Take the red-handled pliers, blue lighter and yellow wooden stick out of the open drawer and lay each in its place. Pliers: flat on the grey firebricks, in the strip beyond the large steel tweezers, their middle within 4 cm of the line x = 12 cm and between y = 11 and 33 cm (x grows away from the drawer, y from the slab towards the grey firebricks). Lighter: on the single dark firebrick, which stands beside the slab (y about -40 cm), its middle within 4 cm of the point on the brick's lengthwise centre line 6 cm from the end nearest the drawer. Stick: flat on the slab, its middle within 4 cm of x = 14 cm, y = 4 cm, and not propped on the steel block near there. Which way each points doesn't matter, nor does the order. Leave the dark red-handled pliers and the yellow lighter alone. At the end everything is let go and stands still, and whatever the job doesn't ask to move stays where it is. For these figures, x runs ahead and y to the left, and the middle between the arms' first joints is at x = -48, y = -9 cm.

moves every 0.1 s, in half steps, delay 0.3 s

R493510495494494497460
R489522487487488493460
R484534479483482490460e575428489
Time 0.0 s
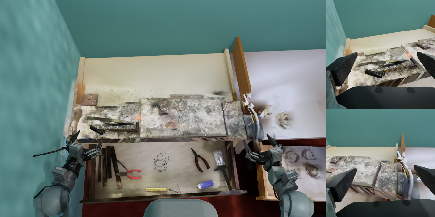C563 R583758352475525594597503525102e594768196 L417757355525526593596500474102e406771201

R482542476479478486473e592408491
R481552472474476482485
R479550472474476484493
R481548474475476486500e578412523
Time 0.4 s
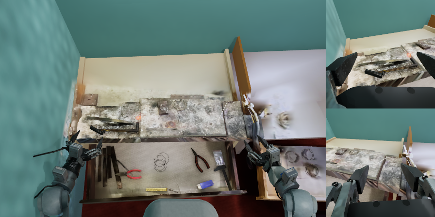C563 R579764349466537586593499537053e604759196 L417757355525526593596500474102e406771201

R482546476475476486500e581400531
R483550473474476484500
R481550474474476484500
R484548475476476484500e555420555
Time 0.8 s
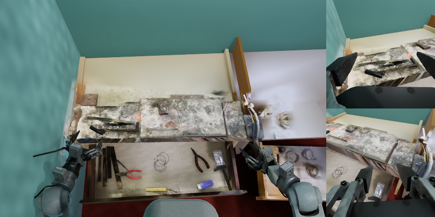C563 R574773343457555571585498553047e619743201 L417757355525526593596500474102e406771201

R482546476479474486500e554414561
R483548473487470489500
R484548475495466492500
R486550477497466494500
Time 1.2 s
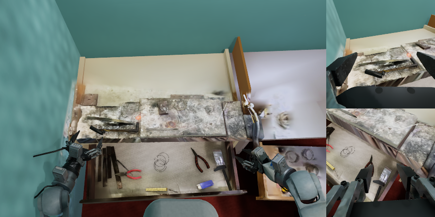C563 R570783338452570553574500568047e630729211 L417757355525526593596500474102e406771201

R484550475495464494500
R486550475495464492500e522460558
R486550477497466492500
R486552477497466494500
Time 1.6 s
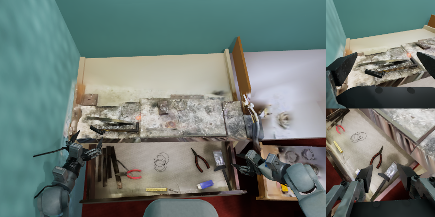C563 R566791333444574538554498584047e635720221 L417757355525526593596500474102e406771201

R486552475497464494500
R488552477497464494500
R486552477497464494500
R488552477497464492500
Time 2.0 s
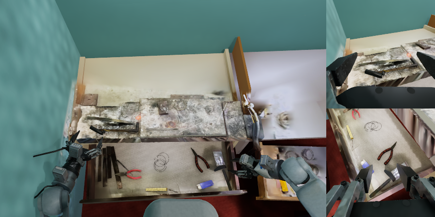C563 R562801329439576522530496595047e639713234 L417757355525526593596500474102e406771201

R488552477497464492500
R486552479497466492500
R486552481497466492500
R486552483497464494500
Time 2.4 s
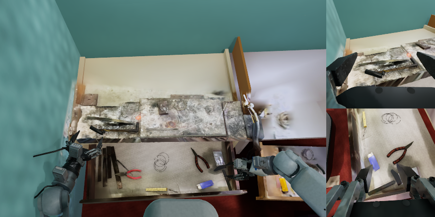C563 R558810325439579506503496600047e639707251 L417757355525526593596500474102e406771201

R487552485497464494500
R483560486497472494500
R479566486498480496500
R487550487498488496500
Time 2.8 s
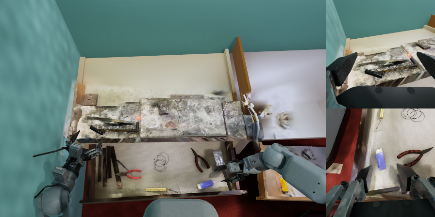C563 R555820321443582489477497597047e636704269 L417757355525526593596500474102e406771201

R487544491
R486542497
R486540495
R490532497
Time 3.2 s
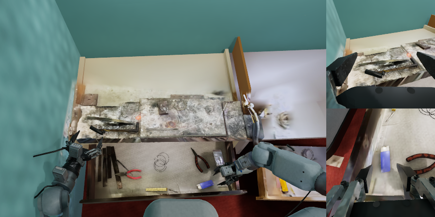C563 R551830320446583484468498595047e632705282 L417757355525526593596500474102e406771201

R492520499
R494516501
R492516503
R492516501
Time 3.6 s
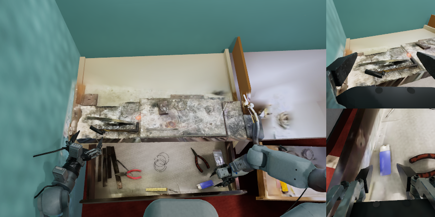C563 R549837319447583483468499595047e629707287 L417757355525526593596500474102e406771201

R494514501
R494514503
R494514503
R494510501e488494519
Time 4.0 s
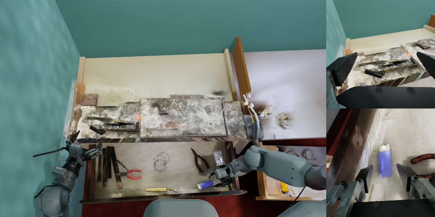C563 R547840319447583483468499595047e628709289 L417757355525526593596500474102e406771201

R498504500e491492515
hold
hold
hold
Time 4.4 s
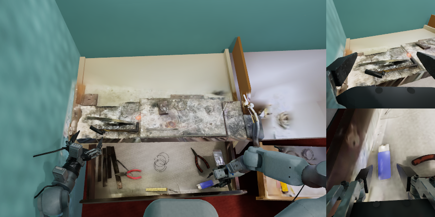C563 R546842319447583483468499595047e627709291 L417757355525526593596500474102e406771201

hold
R496504500
R492510499500502502500
R494510497
R493510495500502500500
R490510497
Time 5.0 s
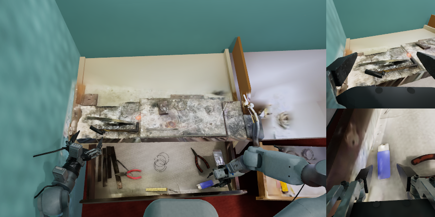C563 R546842319446583484469498595047e626709292 L417757355525526593596500474102e406771201

R489508493e491496515
R491508493500502500500e489494515
R491508495
R493506495
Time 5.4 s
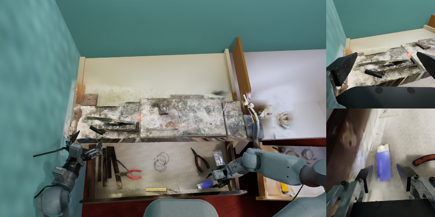C563 R545844319446583485470498595047e625710293 L417757355525526593596500474102e406771201

R491508495
R491512493
R493510495
R496508498
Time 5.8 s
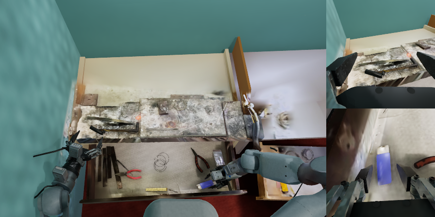C563 R543845318446583485471498596047e624710295 L417757355525526593596500474102e406771201

R496508498e488496517
R494508497e484494522
R496508496
R496508498
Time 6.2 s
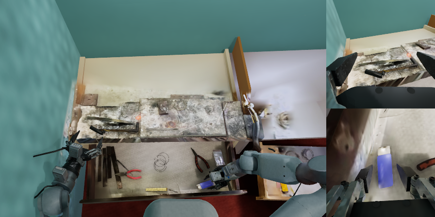C563 R542847318445583486471498596047e623710297 L417757355525526593596500474102e406771201

R496508498
R496510496
R494510499
R494508499e486498517
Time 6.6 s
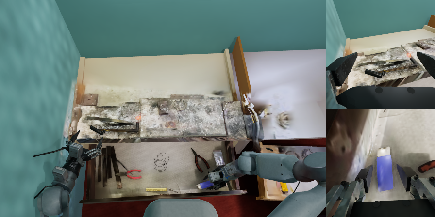C563 R541848318446583485471498596047e621710300 L417757355525526593596500474102e406771201

R494508497e484496520
R496510496
R496508498
R500500500
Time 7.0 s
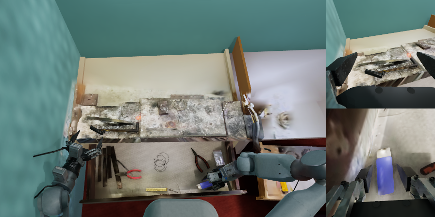C563 R540850317446583485471498596047e619711301 L417757355525526593596500474102e406771201

R500500500
hold
hold
hold
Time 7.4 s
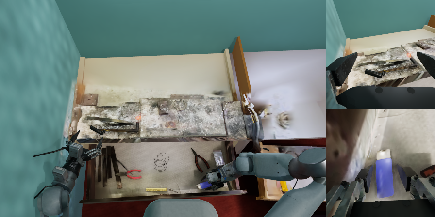C563 R539850318445583485471498596046e618710303 L417757355525526593596500474102e406771201

R500502498500500500460
R500500498500500500460
R500500498500500500464
R500500500500500500472
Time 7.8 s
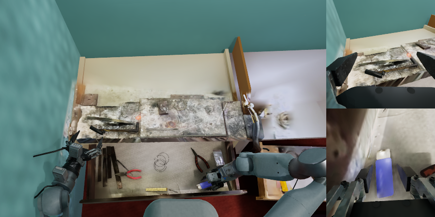C563 R539850318446583485471498596036e618710303 L417757355525526593596500474102e406771201

R500500500500500500472
R500500500500500500472
hold
hold
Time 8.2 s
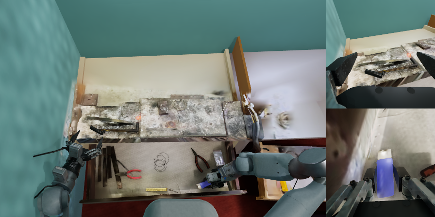C563 R539850318446583485471498596029e619709302 L417757355525526593596500474102e406771201

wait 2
R510480501
R518460504
R531430513
R538410515
R523440514
R503478508
R498496498
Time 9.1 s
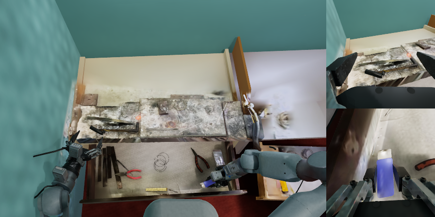C563 R546839318446583485471499596029e623704297 L417757355525526593596500474102e406771201

hold
hold
hold
hold
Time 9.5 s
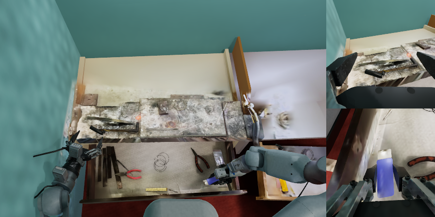C563 R546836319446583485471498596029e626700292 L417757355525526593596500474102e406771201

R505484508500508502490
R508468517500518502490
R515450527498530500490
R513436533498534502490
R515430537500536502490
R515432537500536502490
R513430535500536502490
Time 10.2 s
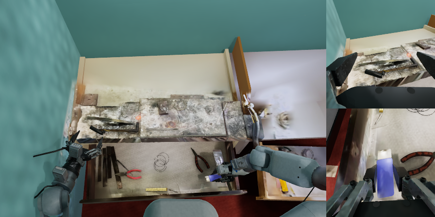C563 R549827324443582495489499599029e630698283 L417757355525526593596500474102e406771201

R513430535498536502490
R512430537500536504490
R514430541500536502490
R516432543500536502490
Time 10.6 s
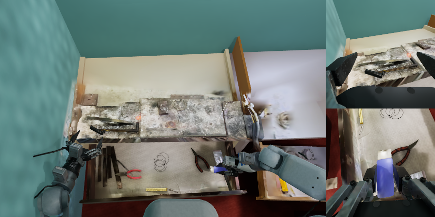C563 R552813331443582509517501599029e636698266 L417757355525526593596500474102e406771201

R516434547500536502490
R521440552500536502490
R524444558502536502490
R530454561502536502490
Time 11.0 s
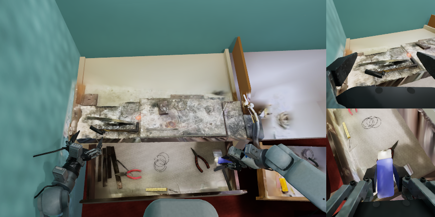C563 R556801339447582522542503591029e639702253 L417757355525526593596500474102e406771201

R530462561500536502490
R522478540500522500490
R524484544500520498490
R531486557498530500490
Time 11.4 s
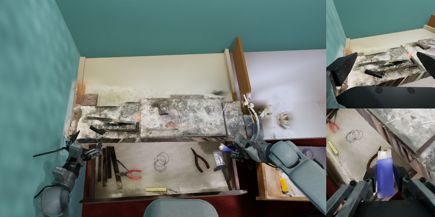C563 R561792350452581535565505576029e640704249 L417757355525526593596500474102e406771201

R526490542500520498490
R526500540500522498490
R531502555498532500490
R526500542500520498490e491462533
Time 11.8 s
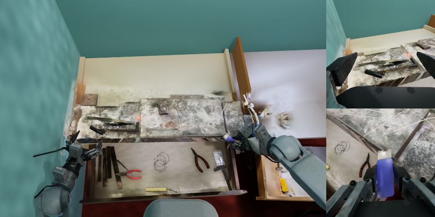C563 R566789359458581542576505565029e639701252 L417757355525526593596500474102e406771201

R526506542500520498490e488456539
R533512551498530500490
R528510542498522498490
R519518530498510498490
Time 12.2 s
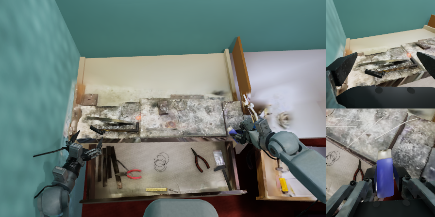C563 R570789368465581548586507550029e638696258 L417757355525526593596500474102e406771201

R517522533
R519524530500504498490e482470544
R516522525e483470538
R511514513
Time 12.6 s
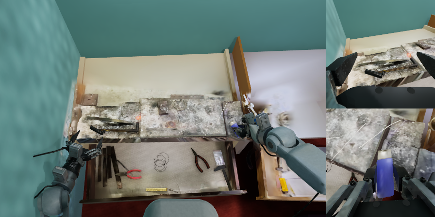C563 R574791376471581551591507541029e636691265 L417757355525526593596500474102e406771201

R509514507
R502516504
R503518506
R503516506
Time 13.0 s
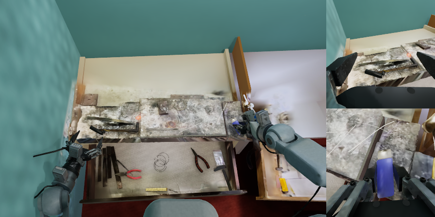C563 R576794380472581551591507540029e633688271 L417757355525526593596500474102e406771201

R503516506e490490519
R503516506e490490519
R504514504
R504506502
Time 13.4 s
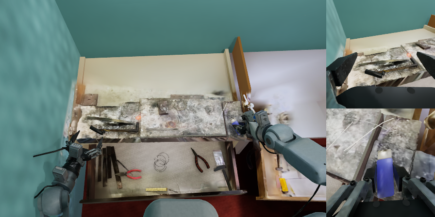C563 R576797381471581551591507540029e632687273 L417757355525526593596500474102e406771201

hold
hold
hold
R500502500500500500515
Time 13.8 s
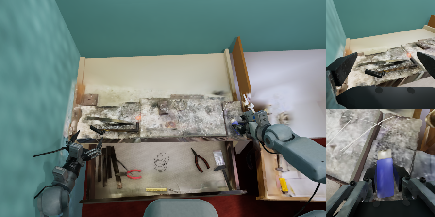C563 R576799381472581551591507540029e632686275 L417757355525526593596500474102e406771201

R500500500500500500515
R504486496500500500513
R505472491500500500505
R507442487
R508420481
R503440492
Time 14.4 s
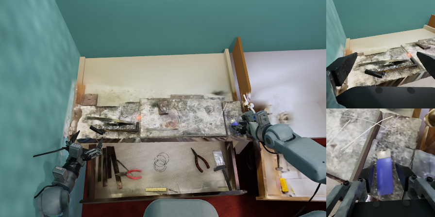C563 R577797380472581551592507540043e632686272 L417757355525526593596500474102e406771201

R498474500e499486490
Re494486505
hold
hold
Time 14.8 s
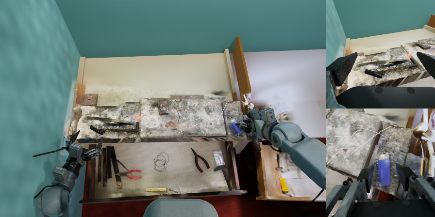C563 R578787378472581551592507540043e635686265 L417757355525526593596500474102e406771201

hold
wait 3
R475502486500494500526
R451504470502488500526
R436506460502484500518
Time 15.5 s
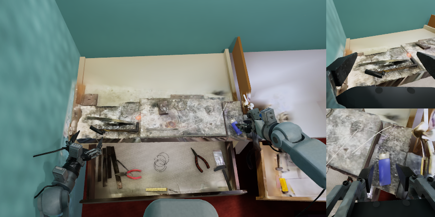C563 R578786378472581551591507540043e634685265 L417757355525526593596500474102e406771201

R436506458502484500505e494484503
R436504458504484500500e493480507
R459504470502488498500
R457506470502488500500
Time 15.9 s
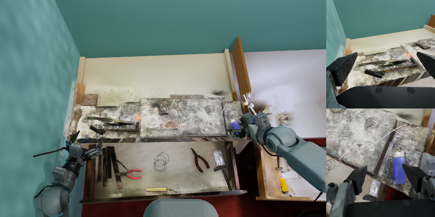C563 R567787371467580550587506549068e634684265 L417757355525526593596500474102e406771201

R447504467502486500500
R436508456502484500500
R457504472502490498500
R455506470500490500500
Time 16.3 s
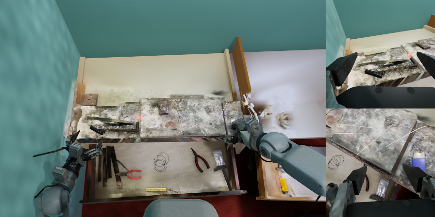C563 R557788365462579548582505557068e633682266 L417757355525526593596500474102e406771201

R447504467502486500500
R436508458502482500500
R457506470502488500500
R455508472502488500500
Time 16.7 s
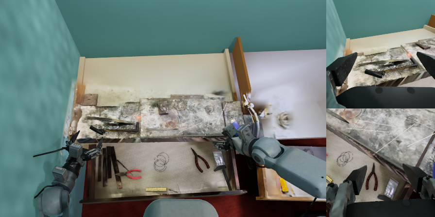C563 R547788358458579546577504564068e632681269 L417757355525526593596500474102e406771201

R445512469502486500500
R434514460502484500500
R457512472502490498500
R455516474502488498500
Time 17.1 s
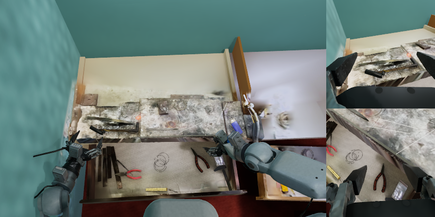C563 R536790352454578543570503571068e630680273 L417757355525526593596500474102e406771201

R443520475502484500500
R433524468502482500500
R456518478500490500500
R456522480500490500500
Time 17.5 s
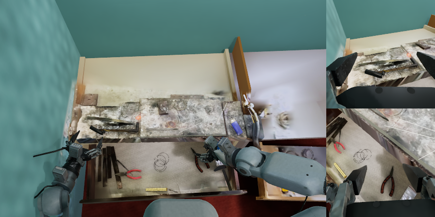C563 R526792347450577540563501577068e626679281 L417757355525526593596500474102e406771201

R446528483502486500500
R435534476502482500500e464524564
R458524486502490500500e478522542
R459526488502490500500
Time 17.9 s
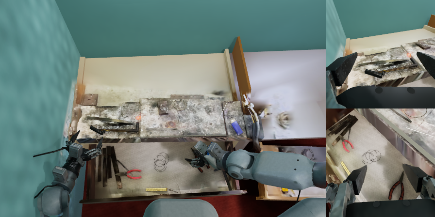C563 R515796343447577536556500583068e621680291 L417757355525526593596500474102e406771201

R447532489504486500500
R438540484502484500500
R459530490500490500500
R459528492502490500500
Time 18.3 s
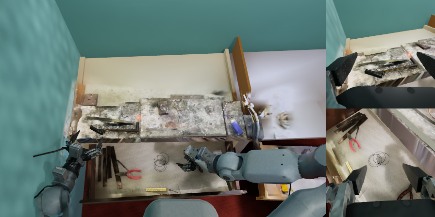C563 R505802340444576533548498588068e614683302 L417757355525526593596500474102e406771201

R449534491504486500500
R438540484502484500500
R459528492502490500500
R459526494502490500500e470534527
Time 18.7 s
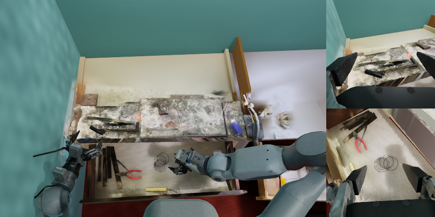C563 R495808337441576528539497592068e606688311 L417757355525526593596500474102e406771201

R449534493504486500500e461540534
R438540486504484500500
R457528492502490500500
R457528494502490500500
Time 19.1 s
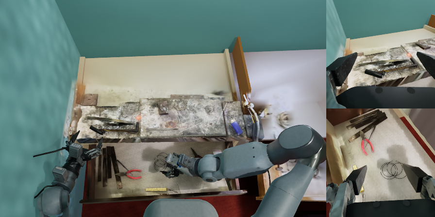C563 R485814334439575524531495595068e597694319 L417757355525526593596500474102e406771201

R449536493502488500500
R439544488502484500500
R459530494502490500500
R462532498502492500500e473542513
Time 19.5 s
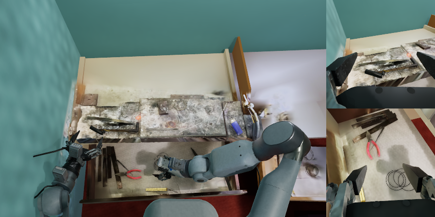C563 R475821332437575520522493597068e588700324 L417757355525526593596500474102e406771201

R453542496502492500500e467554513
R443552493502490500500
R462536498500494500500
R472534503
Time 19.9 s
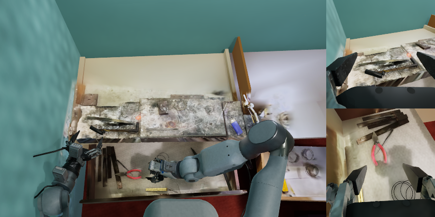C563 R466828331436575516515492599068e579707328 L417757355525526593596500474102e406771201

R472536505
R472536501
R478528504e486538499
R484518505e494528499
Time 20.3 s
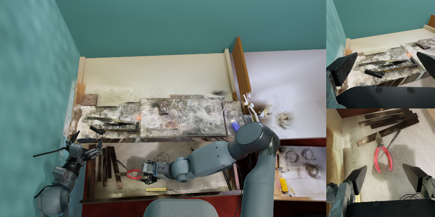C563 R459835330435575514512492599068e573715330 L417757355525526593596500474102e406771201

R488516501
R490516501
R490516501
R490516503
